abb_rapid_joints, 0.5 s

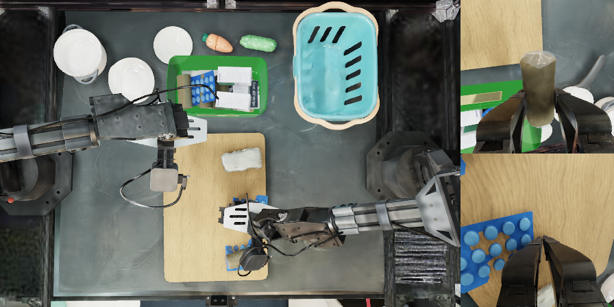R joints 16 14 29 -26 23 -46, -88 -26 33, 3 47 -88, 8 88 47, 0. L joints 12 9 5 2 85 102, 86 109 149, -1 15 -99, 1 99 15, 26. Camera 16 -9 868, 4 -2 -100, 0 -100 2
T_ROB_R: MoveAbsJ [16.3,13.7,28.7,-26.2,22.7,-46.4], vmax, fine, tool0;
T_ROB_R: g_MoveTo 0.0;
T_ROB_L: MoveAbsJ [11.7,9.4,5.2,1.9,84.7,102.2], vmax, fine, tool0;
T_ROB_L: g_MoveTo 26.1;

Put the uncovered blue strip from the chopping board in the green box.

T_ROB_R: MoveAbsJ [18.4,10.2,33.5,-26.6,24.4,-44.7], vmax, fine, tool0;
T_ROB_L: g_MoveTo 15.2;
